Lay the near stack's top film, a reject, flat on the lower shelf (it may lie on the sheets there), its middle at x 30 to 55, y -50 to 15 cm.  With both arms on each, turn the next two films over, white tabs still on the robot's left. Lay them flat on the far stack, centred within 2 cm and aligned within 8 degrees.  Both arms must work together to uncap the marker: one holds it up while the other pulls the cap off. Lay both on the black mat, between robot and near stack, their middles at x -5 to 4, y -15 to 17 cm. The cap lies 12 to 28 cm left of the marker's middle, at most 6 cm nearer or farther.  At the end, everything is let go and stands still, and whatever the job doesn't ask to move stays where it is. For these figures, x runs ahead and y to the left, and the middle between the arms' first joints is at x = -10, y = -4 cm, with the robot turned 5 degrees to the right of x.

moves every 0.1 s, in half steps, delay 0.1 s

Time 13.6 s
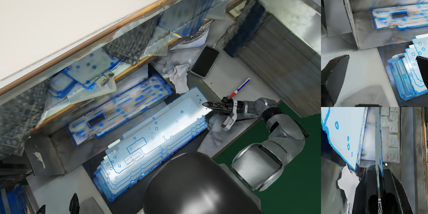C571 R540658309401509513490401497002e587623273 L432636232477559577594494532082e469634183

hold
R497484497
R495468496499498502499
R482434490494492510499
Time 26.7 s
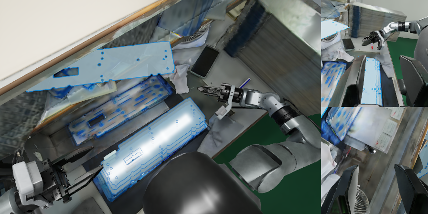C571 R533643319407522529470409471040e593614268 L470592257583512554555487418040e450603196

R559580458475490474500e500502497
R548560465478494479500e500500497
R533540476485496487500e501500498
R519524487492498494500e500500500
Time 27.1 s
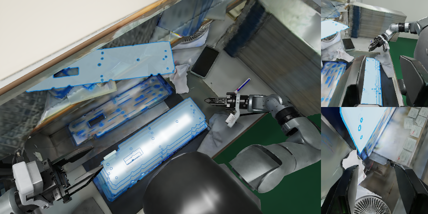C571 R543657312410538519458411481040e593615267 L470592257583512554555487418040e450603196

R509514492
R504508495
R504504498
R503504497
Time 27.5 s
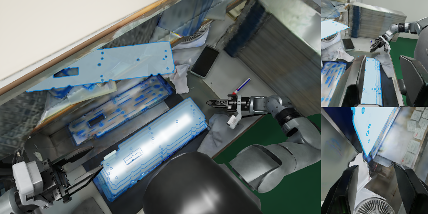C571 R545659311410540517457411483040e593615267 L470592257583512554555487418040e450603196

R503504497
R503504497
R501504498
hold
hold
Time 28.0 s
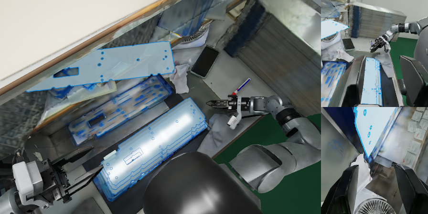C571 R545659310410541517457411483040e593615267 L470592257583512554555487418040e450603196

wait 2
R499512502500500500491
R497524500500500500491
R497526500498500499495
R498528496
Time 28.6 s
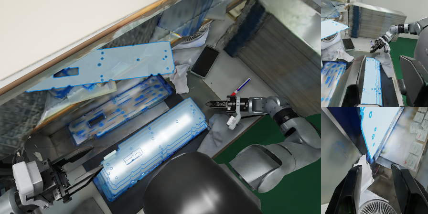C571 R545662310410541517456412483033e593617267 L470592257583512554555487418040e450603196

R494530495
R492532494
R492528494
R489520491
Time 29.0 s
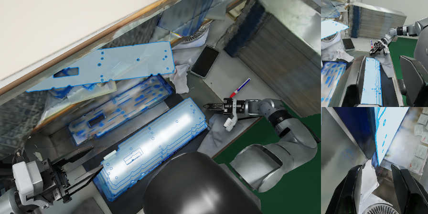C571 R544667310411542516456412483032e591619268 L470592257583512554555487418040e450603196

R485512487
R480508486
R485502490
R485500490
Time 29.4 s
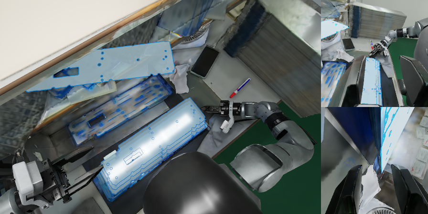C571 R541669308411542516455412483032e591621267 L470592257583512554555487418040e450603196

R485500490
R485498493
R493496496
R494496498
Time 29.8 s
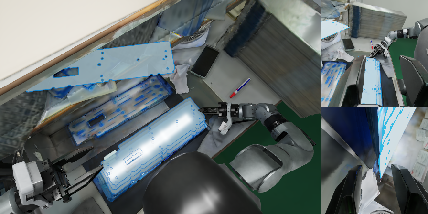C571 R540669307411543516455413483032e591622266 L470592257583512554555487418040e450603196

R496496499499502504474
R496496499499502504474
R496496499499502504488
hold
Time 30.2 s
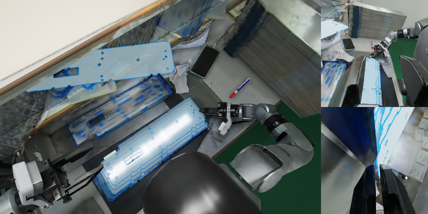C571 R539669307411542516456412483004e591622265 L470592257583512554555487418040e450603196

hold
hold
R503498503
R506494505
R509494505
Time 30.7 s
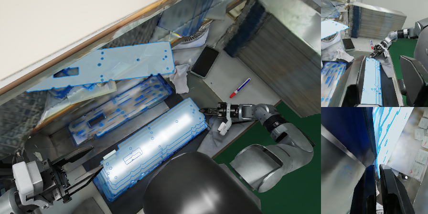C571 R539669307410541517456412483004e591622265 L470592257583512554555487418040e450603196

R509496508
R509498508
R510500506
R510502506
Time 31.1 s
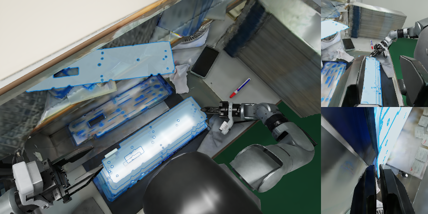C571 R541668307410541517456411484004e591621266 L470592257583512554555487418040e450603196

R510502506
R510504503
R510504503
R507504504
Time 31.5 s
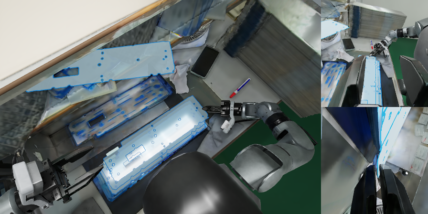C571 R542668309410540518457411484004e591621267 L470592257583512554555487418040e450603196

R507504504
R509504502
R510502503
R510502503
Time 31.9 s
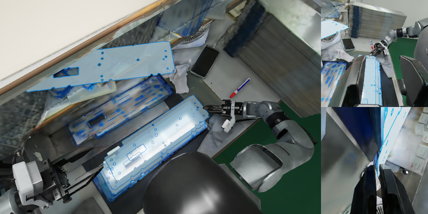C571 R543668309410540518457411484004e591621267 L470592257583512554555487418040e450603196

R510504503
R509504505
R507504504
R507504501
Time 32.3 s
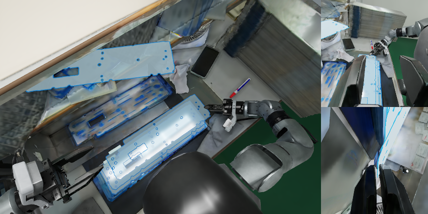C571 R544668310410540518457411484004e590621268 L470592257583512554555487418040e450603196

R506504500
R504504501
R503504500
R503504500
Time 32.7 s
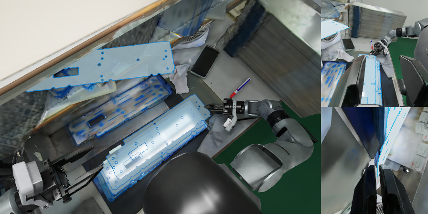C571 R544668310410540517457411484004e590621268 L470592257583512554555487418040e450603196

hold
hold
R501500498500498500531
R501500498500500500531
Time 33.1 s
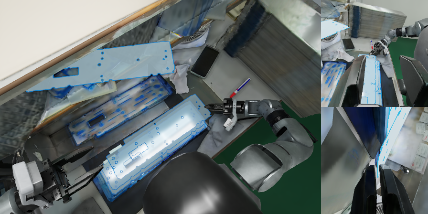C571 R545668310410541517456411484010e590621269 L470592257583512554555487418040e450603196

R500500500500500500518
hold
hold
hold
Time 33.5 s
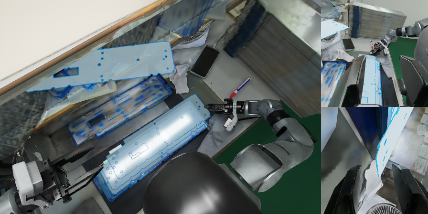C571 R545669310411542516456412484034e590621269 L470592257583512554555487418040e450603196

hold
R493500496
R486502491
R478502486
R475502487502504501500
R476500488
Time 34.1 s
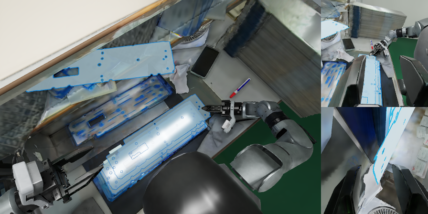C571 R542670308411542516456412484034e590621267 L470592257583512554555487418040e450603196

R478498489
R485498496
R491498498
R497498500500502503480
